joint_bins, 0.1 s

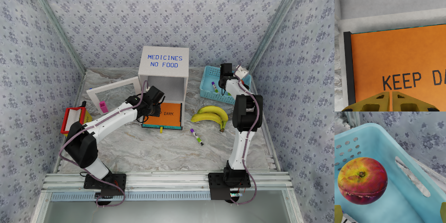R joints 0 122 92 -24 45 35, 516 -427 123, 41 -71 -58, -80 -58 14, 82. L joints -44 93 75 -43 -15 -27, 328 72 166, 51 -10 -85, -18 -98 1, 0. Camera -161 -1 978, 50 0 -86, -1 -100 0

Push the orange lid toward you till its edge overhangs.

133 103 96 147 125 102 207 127 130 129 129 128 127 0
